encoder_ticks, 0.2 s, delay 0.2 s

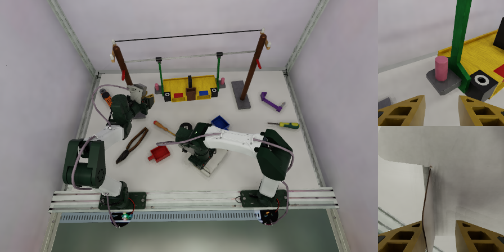R joints 62 101 76 -70 -1 11, 141 -43 78, -5 -8 -100, 77 -63 1, 23. L joints -6 87 42 31 24 6, 432 196 187, 84 -49 -22, -50 -86 1, 29. Camera -172 10 950, 50 0 -87, -1 -100 -1
2750,3201,2913,1256,2040,2172,23,1985,3039,2523,2401,2321,2111,29

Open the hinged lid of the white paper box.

2746,3205,2889,1291,2044,2169,22,1985,3039,2523,2401,2321,2111,30
